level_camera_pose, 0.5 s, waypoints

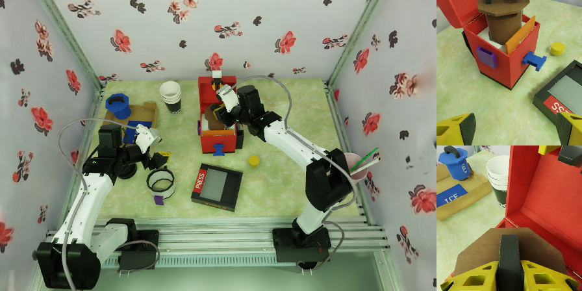R -3 756 575, -63 52 58, 69 2 73, 14. L -191 762 424, 72 48 50, 57 -1 -82, 64. Camera 985, -1 87 49, 100 1 0
R499689394437552558569502573014 L452691356572548550557499418064

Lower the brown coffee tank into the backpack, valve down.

R499692394437551558569502573000
